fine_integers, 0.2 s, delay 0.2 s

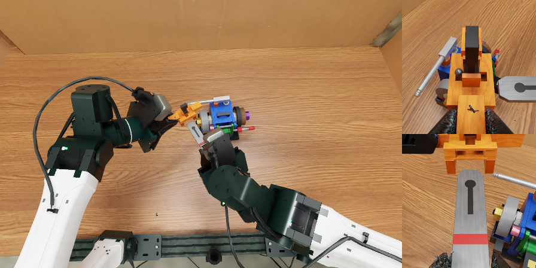R 224 15 264, 75 41 -52, 49 -87 2, 22. L 299 103 281, 43 -77 -48, -87 -49 0, 16. Camera 62 39 785, 37 -2 -93, -3 -100 1
22377,1543,26383,-24693,-6577,-14013,2194,29892,10277,28117,20129,-11736,11931,1585

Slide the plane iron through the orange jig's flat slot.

22669,1618,27486,-24516,-6484,-14213,0,29908,10293,28105,20145,-11735,11934,0
